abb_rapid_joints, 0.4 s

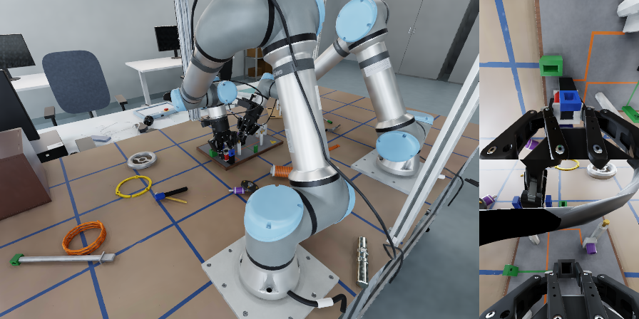R joints 98 -59 105 -142 -56 -81, 565 -3 49, -1 57 -82, 100 2 0, 31. L joints -100 -115 -102 -67 87 -12, 490 141 40, -26 -2 -96, 3 -100 1, 44. Camera -235 641 579, 66 -52 -54, -63 -78 -1
T_ROB_R: MoveAbsJ [98.3,-59.5,104.8,-141.8,-55.7,-81.0], vmax, fine, tool0;
T_ROB_R: g_MoveTo 31.4;
T_ROB_L: MoveAbsJ [-99.6,-115.3,-102.2,-66.8,87.1,-11.7], vmax, fine, tool0;
T_ROB_L: g_MoveTo 43.9;

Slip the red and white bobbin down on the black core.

T_ROB_R: g_MoveTo 0.1;
T_ROB_L: MoveAbsJ [-99.8,-115.3,-102.3,-66.6,87.5,-12.0], vmax, fine, tool0;
T_ROB_L: g_MoveTo 58.2;
